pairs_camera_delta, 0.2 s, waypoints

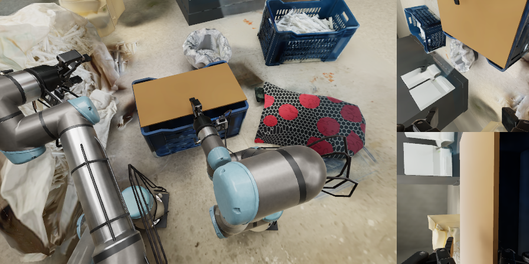R -23 -114 928, -32 -68 66, 8 67 74, 54. L -355 -200 684, 36 -48 80, -60 54 59, 88. Camera 1038, -2 -48 -88

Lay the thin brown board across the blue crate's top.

R: position x=-1 y=+7 z=+16 rotation rx=-13.5 ry=+3.8 rz=-1.8 grip=+1 | L: position x=+0 y=+0 z=+0 rotation rx=+0.0 ry=-0.1 rz=+0.0 grip=-1
